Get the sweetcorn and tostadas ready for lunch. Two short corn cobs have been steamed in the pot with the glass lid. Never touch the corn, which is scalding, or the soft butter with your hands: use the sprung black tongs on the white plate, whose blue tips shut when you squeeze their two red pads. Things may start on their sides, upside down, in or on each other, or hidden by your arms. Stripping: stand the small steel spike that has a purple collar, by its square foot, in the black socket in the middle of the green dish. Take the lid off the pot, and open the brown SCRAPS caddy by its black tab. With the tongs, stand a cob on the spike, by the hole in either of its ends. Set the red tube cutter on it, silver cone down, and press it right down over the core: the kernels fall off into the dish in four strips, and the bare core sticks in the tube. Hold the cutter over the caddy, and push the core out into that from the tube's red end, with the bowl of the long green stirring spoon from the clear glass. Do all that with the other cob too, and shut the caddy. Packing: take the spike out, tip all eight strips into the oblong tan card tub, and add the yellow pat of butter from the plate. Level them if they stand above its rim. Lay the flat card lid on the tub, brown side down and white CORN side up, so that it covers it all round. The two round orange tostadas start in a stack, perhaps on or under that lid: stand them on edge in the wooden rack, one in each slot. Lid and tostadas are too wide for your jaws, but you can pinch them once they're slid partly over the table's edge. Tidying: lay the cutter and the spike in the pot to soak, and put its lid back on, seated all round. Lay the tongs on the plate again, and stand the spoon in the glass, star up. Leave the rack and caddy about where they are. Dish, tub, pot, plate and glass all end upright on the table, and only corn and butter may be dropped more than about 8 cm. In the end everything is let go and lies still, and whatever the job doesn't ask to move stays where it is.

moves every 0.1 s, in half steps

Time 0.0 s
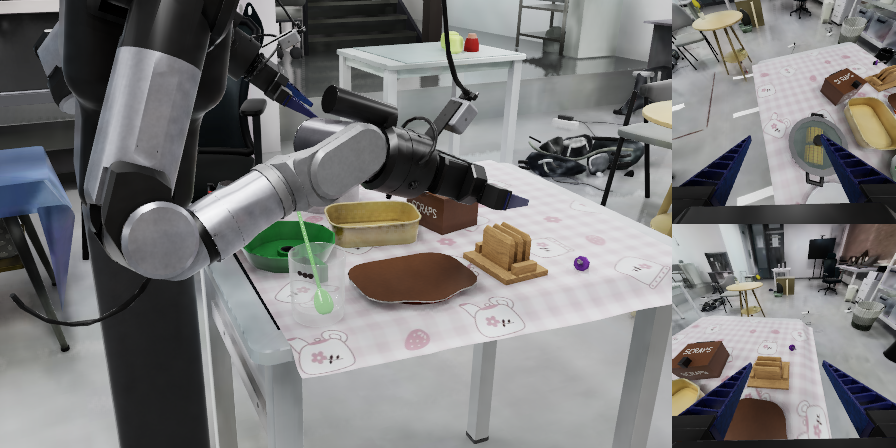C522 R558583487583530548550501413104e447571418 L486579604581557511511503401104e371554578

R511506503497496503460 L501504496502508506460
R522514506493492506460 L504508491505516509460
R537518506490490509460 L505510488508524514461
R544522508489486511460 L505516482507528519480
R548520509488486510466 L508514483509530518492
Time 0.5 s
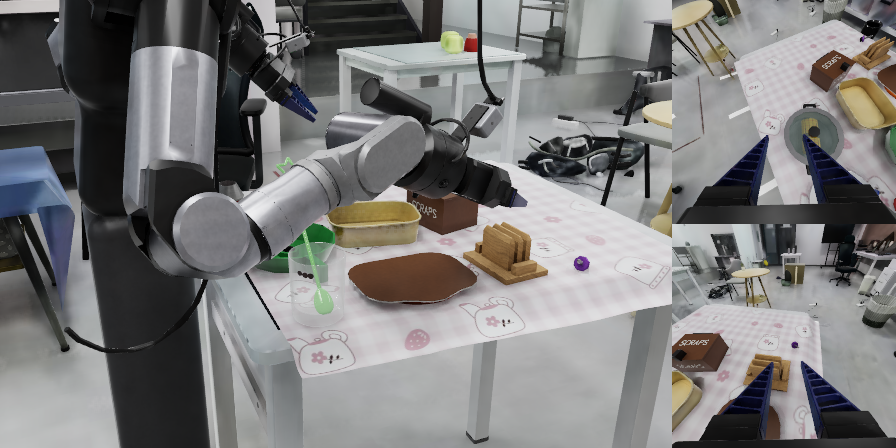C522 R565588490575540553558499419035e462569414 L487582600575566499491509401052e374549588

R550524507488486510483 L507516481509530518500
R548524509489484511495 L506514484507530519500
R548526509487486512500 L505514482507530519500
R547526512486486510500 L506514486509528518500
R545526512487484512500 L507516481509530518500
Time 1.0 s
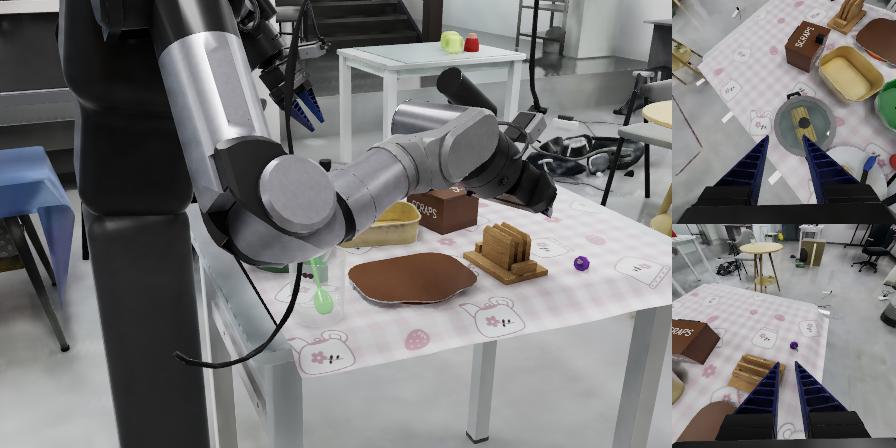C522 R577594493562553558569498428024e483561412 L488586595560579486462512408051e384541601

R546526510487486512500 L508514483509530518500
R548524507487486512500 L506514484508530521500
R543528511489486511500 L506514484508530521500
R544526508490488509500 L508514483509530518500
R536532511491490511500 L508514483509530518500
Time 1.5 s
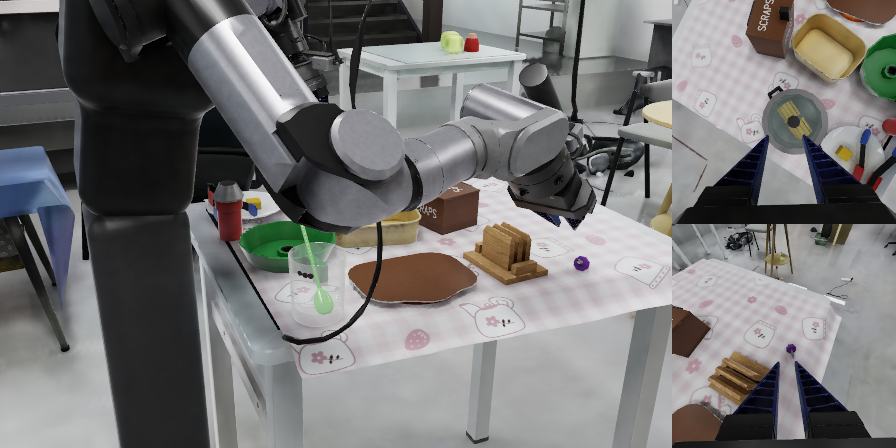C522 R587601496548565559579498438024e499553419 L490590590540589478436510424051e399535610

R534530511490492509500 L508512483507530519500
R517520510495496505500 L506506492505516511500
R513518509497498505500 L504510493505514509500
R511522511497496503500 L501518489505520511500
R512520513497496503500 L506514490505518511500
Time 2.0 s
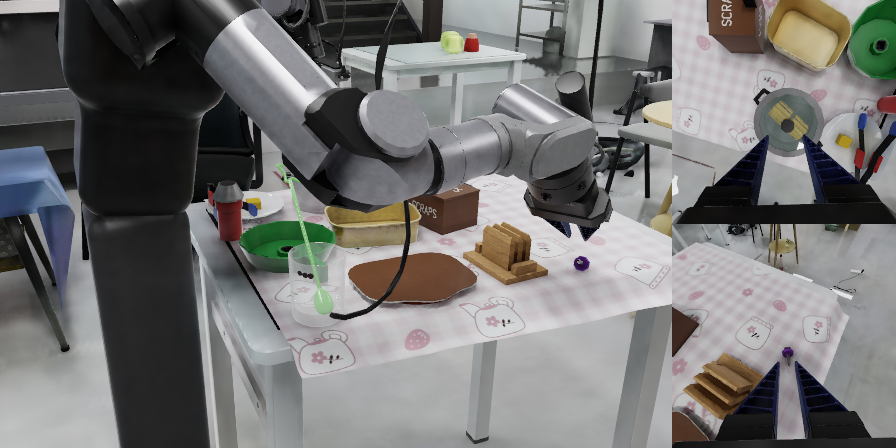C522 R592607498542569558581499442024e506550427 L490593587525594477422505438051e411534612

R508512506 L503508497502508508500
R505508505499498502500 L503508497501508504500
R506512507 L501512496504510505500
R506512507 L503512495504508505500
R504508507499498502500 L503510495502508506500
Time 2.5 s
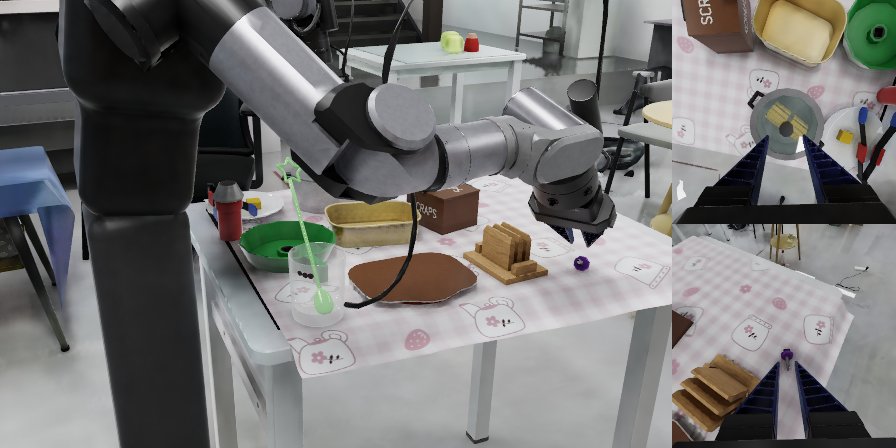C522 R594610500540571558582499443024e508549431 L491595585518596477417502445051e417535611

R504508505 L501510498502508506500
R504508505 L501508498501506504500
R504510505499498502500 L501508498501506504500e514488504
R504504507 L501508498503506503500e512486505
R503500503 L501504502
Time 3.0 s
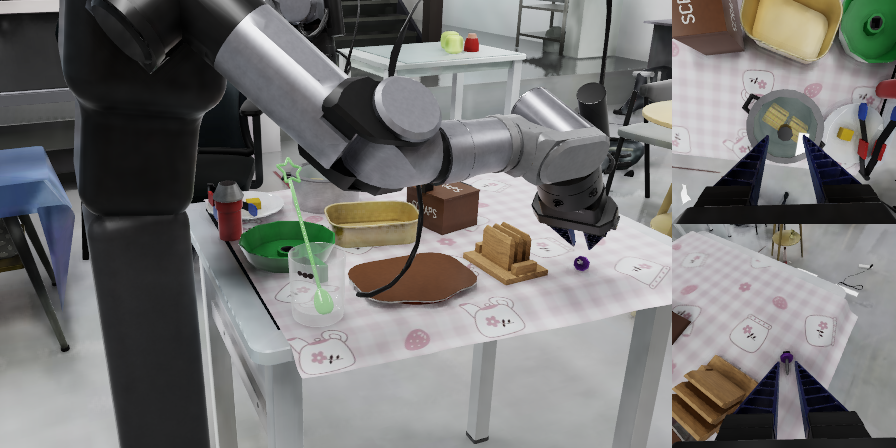C522 R595611501539572558583500444024e510548434 L491597584513597477414500449051e420534611

hold
hold
hold
R498512501
R499522498
R499518498
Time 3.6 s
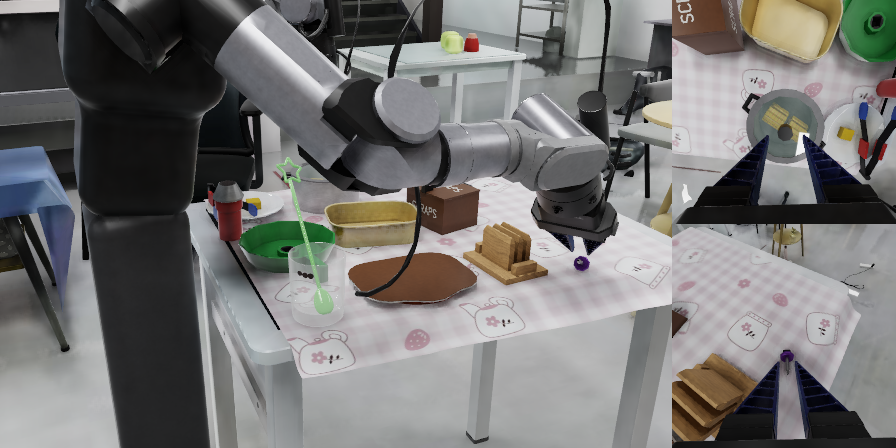C522 R595614500538572558583500445024e510548435 L491597585513597478414500450051e420534611

R501514498
R502514499
R500514500
R502512501
R502512501
